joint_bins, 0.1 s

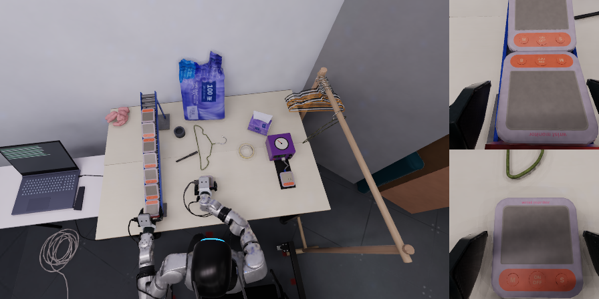R joints -60 7 56 40 74 17 -58, 379 83 26, 77 6 -64, 9 -100 1, 83. L joints 34 34 24 -20 -41 11 -8, 227 338 69, 93 14 -33, 15 -99 0, 82. Camera 57 -45 1145, 42 3 -91, 4 -100 -2

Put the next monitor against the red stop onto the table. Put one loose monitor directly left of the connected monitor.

128 129 128 130 127 127 130 255 127 128 127 129 129 128 128 255
